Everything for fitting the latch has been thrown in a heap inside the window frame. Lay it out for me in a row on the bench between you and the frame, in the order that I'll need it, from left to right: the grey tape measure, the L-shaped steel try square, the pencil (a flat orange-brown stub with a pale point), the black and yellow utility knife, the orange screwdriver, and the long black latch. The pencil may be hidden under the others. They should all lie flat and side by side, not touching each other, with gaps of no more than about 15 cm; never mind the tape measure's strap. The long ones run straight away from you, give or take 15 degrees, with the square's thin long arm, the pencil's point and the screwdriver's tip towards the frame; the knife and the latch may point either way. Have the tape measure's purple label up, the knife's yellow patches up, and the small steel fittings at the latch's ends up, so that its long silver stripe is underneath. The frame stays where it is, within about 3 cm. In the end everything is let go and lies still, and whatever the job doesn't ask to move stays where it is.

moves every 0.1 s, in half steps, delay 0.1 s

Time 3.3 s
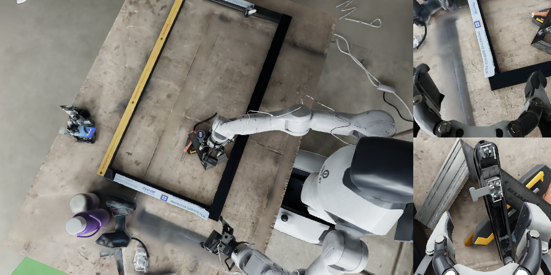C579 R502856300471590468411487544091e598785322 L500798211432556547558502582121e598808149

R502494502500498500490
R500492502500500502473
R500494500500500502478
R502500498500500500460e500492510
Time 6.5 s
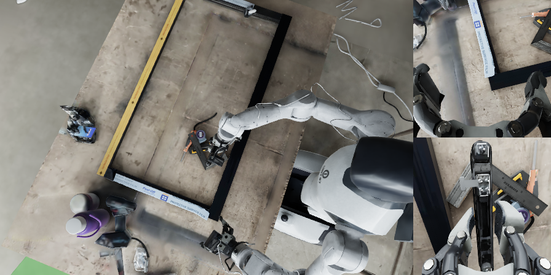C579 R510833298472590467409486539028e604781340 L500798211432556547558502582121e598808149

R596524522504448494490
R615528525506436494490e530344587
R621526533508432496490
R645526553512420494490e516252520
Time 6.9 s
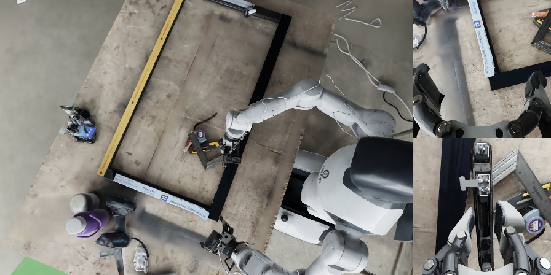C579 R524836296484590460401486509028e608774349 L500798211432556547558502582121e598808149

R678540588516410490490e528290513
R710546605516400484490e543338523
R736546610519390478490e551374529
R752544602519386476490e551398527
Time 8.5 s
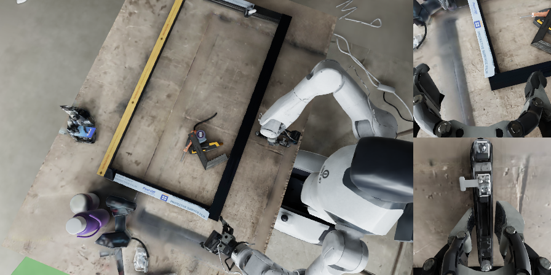C579 R591860312532594486464499407029e613741353 L500798211432556547558502582121e598808149

R498502502500500500514
R496502502
hold
hold
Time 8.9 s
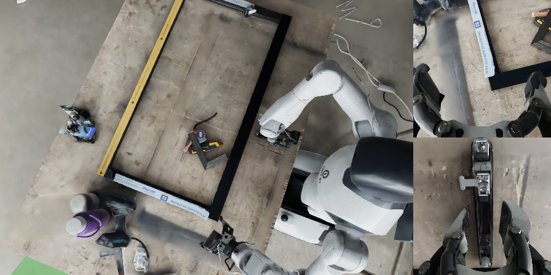C579 R591860312532594486464499407043e613740352 L500798211432556547558502582121e598808149

hold
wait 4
R500474500
R498446500502502500500
R474434493504518506500
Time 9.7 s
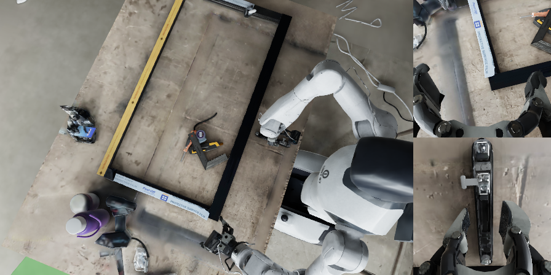C579 R591858312533594486463499407043e614739352 L500798211432556547558502582121e598808149

R454436483506534508500
R427454474510554512500
R405468468514568516500e488486480
R401476464514572516500e475478457
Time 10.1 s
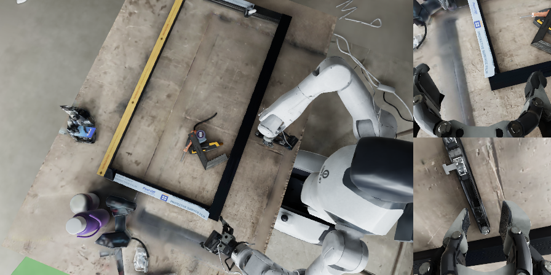C579 R578847308520596483431501428043e616733351 L500798211432556547558502582121e598808149

R399476470518574514500
R397474472518578514500
R395474470518580516500e464460405
R393478471514582516513e466472407
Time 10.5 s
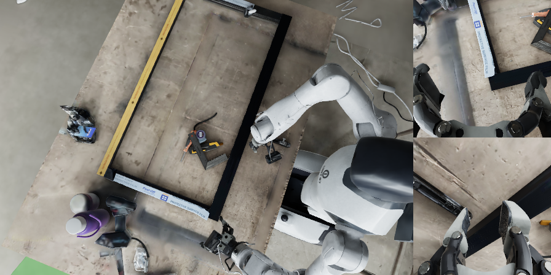C579 R562843302505599485406499465043e611730342 L500798211432556547558502582121e598808149

R389480471510582516513e468492421
R393484473502578516511
R401490470492576518505
R405494468490574520500
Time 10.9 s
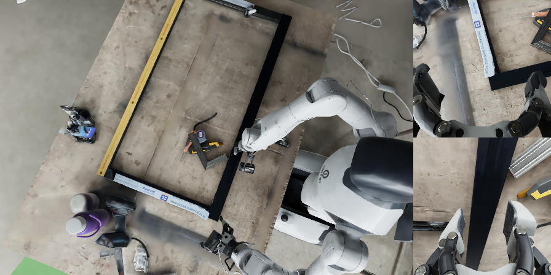C579 R537840296483598491406487531059e604729328 L500798211432556547558502582121e598808149

R405494464488572518500e474546489
R407492460488570518500e472554489
R411494458486570518500
R427496462488558516500
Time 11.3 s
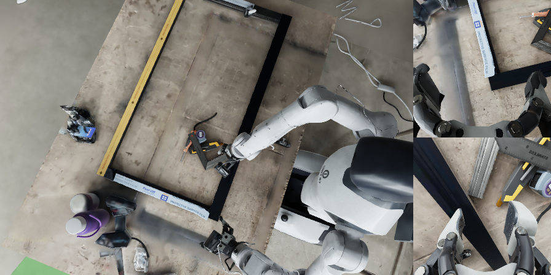C579 R518838291466594498439480576059e599737323 L500798211432556547558502582121e598808149

R441498469490546512500
R468498483494524506500
R490500490496506502500e496516502
Re500508508
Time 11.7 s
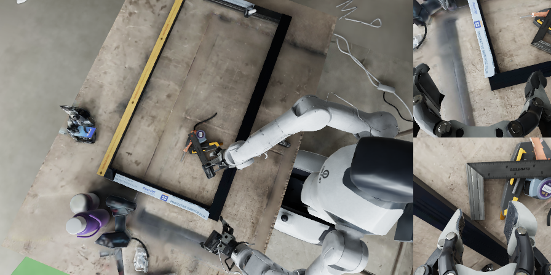C579 R511838287461592501456480588059e596743319 L500798211432556547558502582121e598808149

hold
hold
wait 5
R502520498500500500491
R502542496502500500491
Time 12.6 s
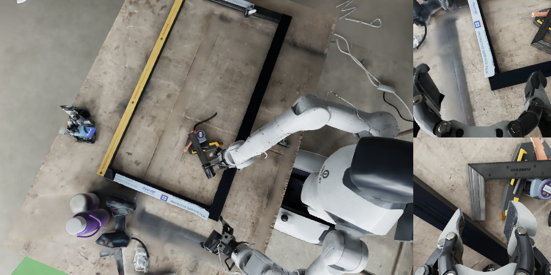C579 R511838287461592500457481588057e596745319 L500798211432556547558502582121e598808149

R504568496502500498494
R506580494
R504578500e492564504
R502570502e494562506
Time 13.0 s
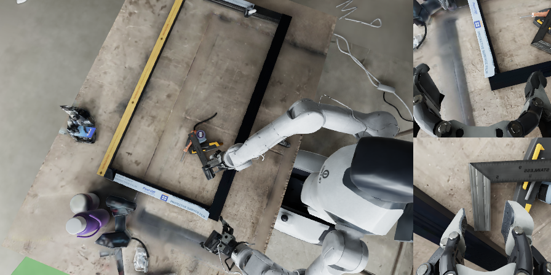C579 R511850286461592501456480588051e594752318 L500798211432556547558502582121e598808149

R502552502
R502536502
R500520502
R500512500
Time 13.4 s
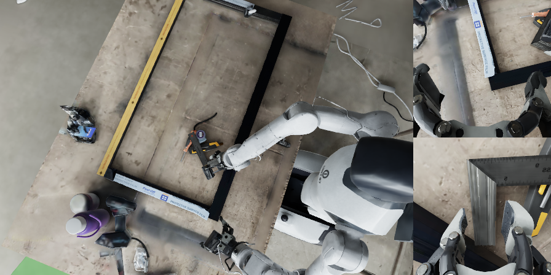C579 R511860287462592501457481588051e594760318 L500798211432556547558502582121e598808149

R500506500500498500460
R500504500500498500460
R500502502500500500462
R502502502500500500464
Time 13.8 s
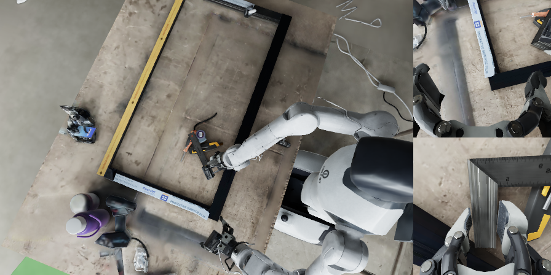C579 R511860287462592500456481588037e594761318 L500798211432556547558502582121e598808149

R502502502500500500464
R502502502502500500464
R494496504
R488488506
R488462506e502492512
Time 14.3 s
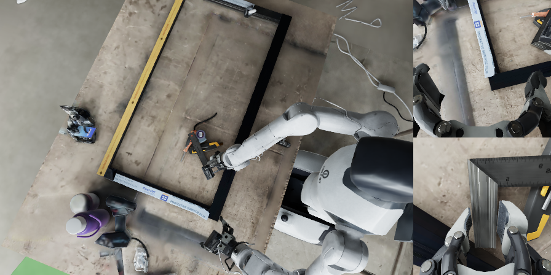C579 R510860287462592501456481588037e594760318 L500798211432556547558502582121e598808149

R488438504e504476520
R500418492
R514412488
R524424485
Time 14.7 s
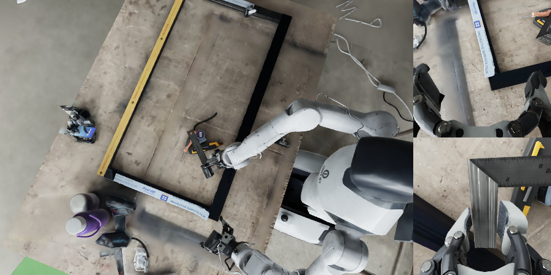C579 R511847287462593502457481588037e595754322 L500798211432556547558502582121e598808149

R524440485
R516466488e508482518
R504484494e504498510
R498496496
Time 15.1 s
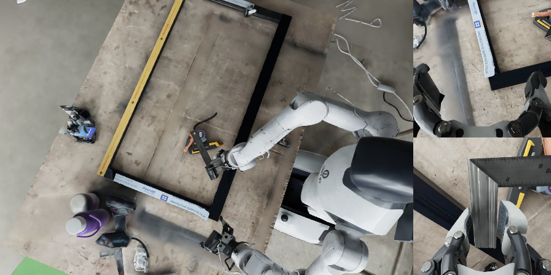C579 R514839286462592502456480588037e596748325 L500798211432556547558502582121e598808149

R500498494
R500498496
R500496496
R500496496
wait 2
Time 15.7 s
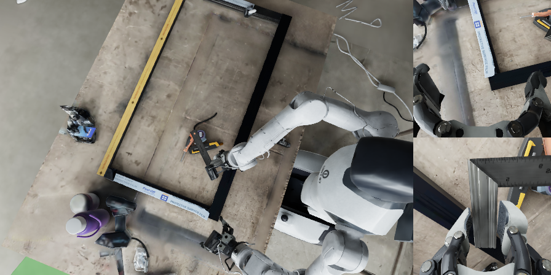C579 R515839286462592501456481588037e597748326 L500798211432556547558502582121e598808149

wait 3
R523504479498492498490
R547508459496484498490
R574510434494474496490
R586510424496470494490
R596512414494466494490
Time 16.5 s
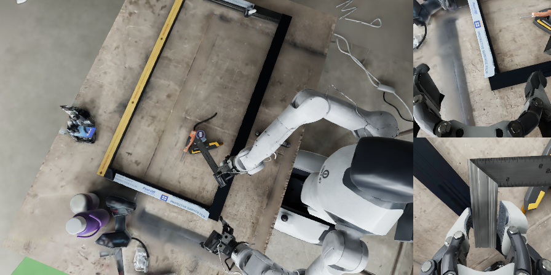C579 R528841274465593493443485581037e598746328 L500798211432556547558502582121e598808149

R598514412494464494490e502514516
R598514416494466494490e498524512
R600516412492468492490
R600516414494468494490
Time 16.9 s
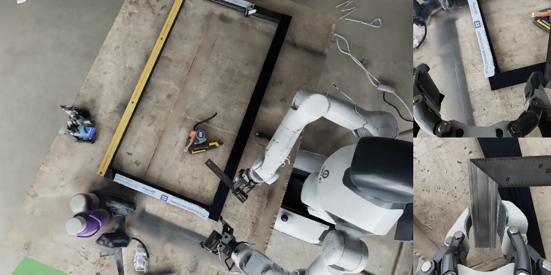C579 R547844257472594481425490565037e597748328 L500798211432556547558502582121e598808149

R598516414494466494490
R600516414494466494490e488530480
R598516414494466494490e489536478
R594526420494470492490
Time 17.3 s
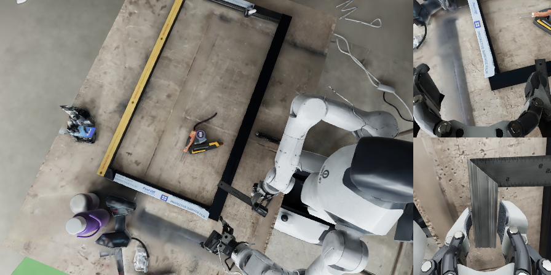C579 R563846242479594473413494548037e596750325 L500798211432556547558502582121e598808149

R586534430494474494490
R559548455496484496490
R539562479500492498490e494556484
R516554494e496552496
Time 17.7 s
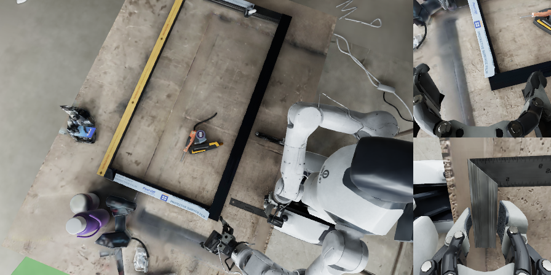C579 R577854230486594468406497534037e594758319 L500798211432556547558502582121e598808149

R514540496
R504522500
R502514500
R500508500500500500517
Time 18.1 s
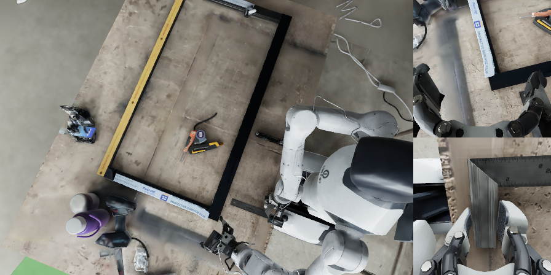C579 R578859230487594468406498535037e594763318 L500798211432556547558502582121e598808149

R502506500500500498517e502512504
R500504500500500500515
hold
hold
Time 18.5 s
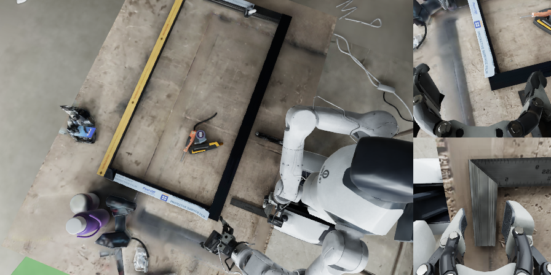C579 R578860230487594468406498534052e594764318 L500798211432556547558502582121e598808149

hold
hold
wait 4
R500476502
R498450504
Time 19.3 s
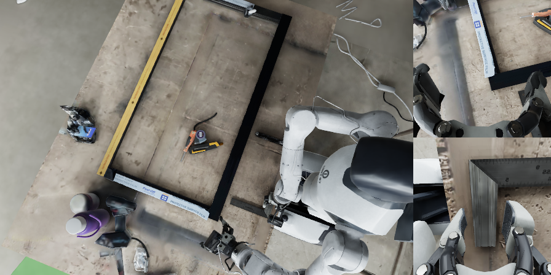C579 R579859230487594468406499534052e594763320 L500798211432556547558502582121e598808149

R475434521500510500500
R457436539500516500500e511476546
R430452566502526502500e515488558
R416466582502534502500
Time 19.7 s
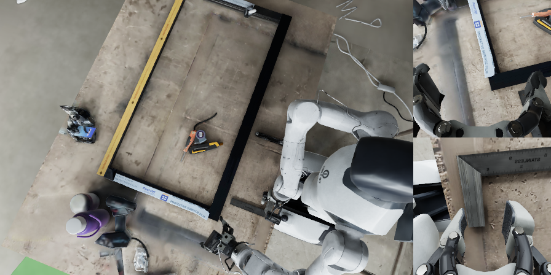C579 R572848237484594470410499544052e596759327 L500798211432556547558502582121e598808149

R410474594502536502500
R408474592502536502500
R406474594504538502500
R406474596504538502500e517508538
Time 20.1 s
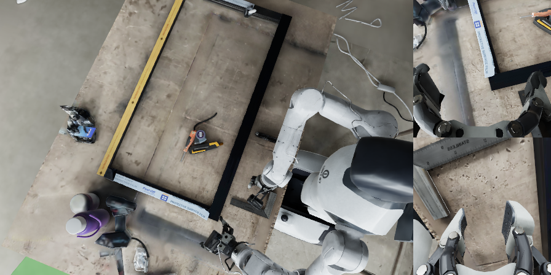C579 R554843256477595477425497566052e599758337 L500798211432556547558502582121e598808149

R404476598502538502507e515516534
R406482594500538502507
R408486594502538502505
R412490592502536502500
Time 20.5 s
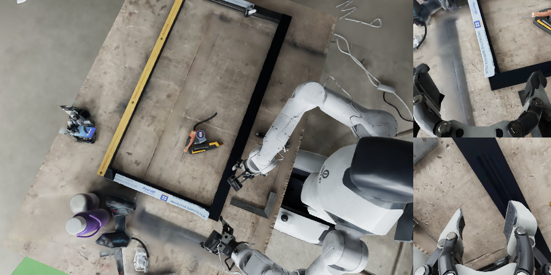C579 R535840276470594486444495583059e601759341 L500798211432556547558502582121e598808149

R410490594502536502500
R408490596502538500500e494522490
R410490594502538500500e488526480
R414494588500536500500
